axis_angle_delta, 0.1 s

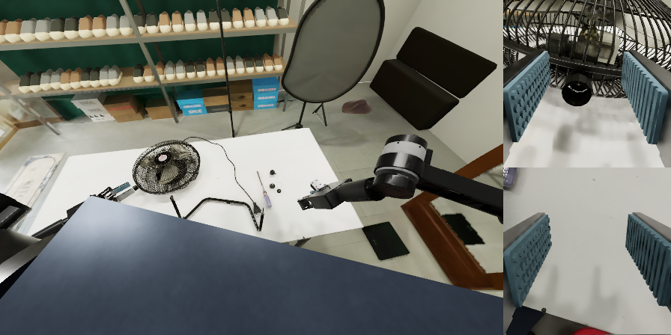R 423 -123 147, 34 20 -92, 68 -73 9, 49. L 331 620 65, 86 -51 -10, -48 -85 21, 47. Base. Head 13 54. Camera 108 13 728, 56 13 -82, 23 -97 0

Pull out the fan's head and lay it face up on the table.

right position: 0.0 0.0 0.0; gripper: 4.9
left position: -1.6 0.8 2.2; rotation: 0.26 0.97 0.03 1.8; gripper: 4.9
base: 0.0 0.0 0.0
head: 0.0 -0.1
